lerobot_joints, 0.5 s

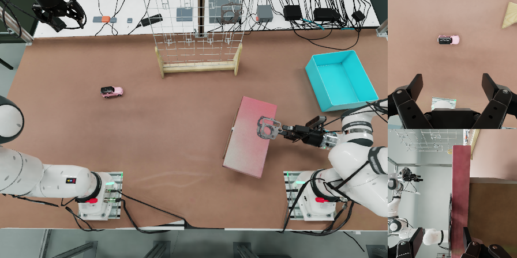R joints -60 21 24 -168 68 99 -96, 243 -369 148, 27 96 2, 1 2 -100, 62. L joints -1 3 0 -87 1 88 -10, 564 509 466, -2 2 -100, 12 -99 -2, 89. Camera -60 15 1033, 33 3 -94, -1 -100 -4
{"right_j1.pos": -59.7, "right_j2.pos": 20.8, "right_j3.pos": 23.7, "right_j4.pos": -168.4, "right_j5.pos": 67.9, "right_j6.pos": 98.8, "right_j7.pos": -96.0, "right_grip.pos": 70, "left_j1.pos": -1.0, "left_j2.pos": 3.2, "left_j3.pos": -0.4, "left_j4.pos": -86.8, "left_j5.pos": 1.1, "left_j6.pos": 87.8, "left_j7.pos": -9.9, "left_grip.pos": 100}

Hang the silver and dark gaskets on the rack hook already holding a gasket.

{"right_j1.pos": -56.2, "right_j2.pos": 21.2, "right_j3.pos": 24.7, "right_j4.pos": -169.9, "right_j5.pos": 71.8, "right_j6.pos": 100.9, "right_j7.pos": -97.5, "right_grip.pos": 70, "left_j1.pos": -1.0, "left_j2.pos": 3.2, "left_j3.pos": -0.4, "left_j4.pos": -86.8, "left_j5.pos": 1.1, "left_j6.pos": 87.8, "left_j7.pos": -9.9, "left_grip.pos": 100}
